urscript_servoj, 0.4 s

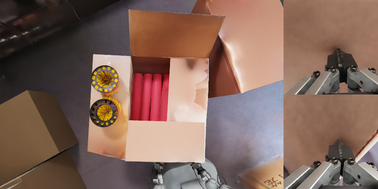R joints -83 71 -20 71 -10 19 37, 265 -21 426, 88 28 -38, 41 -86 32, 0. L joints 89 -69 -14 -70 -43 -27 17, 329 218 425, 89 -24 -38, -7 -91 40, 0. Camera 723 268 1794, 8 -2 -100, -24 -97 0
servoj([-1.4444, 1.2330, -0.3493, 1.2324, -0.1791, 0.3346, 0.6502]) # right
rq_move(255) # right
servoj([1.5470, -1.2111, -0.2416, -1.2156, -0.7524, -0.4749, 0.2998]) # left
rq_move(255) # left

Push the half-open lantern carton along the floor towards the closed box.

servoj([-1.4231, 1.2277, -0.3261, 1.2401, -0.1676, 0.3297, 0.6733]) # right
servoj([1.5236, -1.2199, -0.2370, -1.2475, -0.7481, -0.4768, 0.3034]) # left
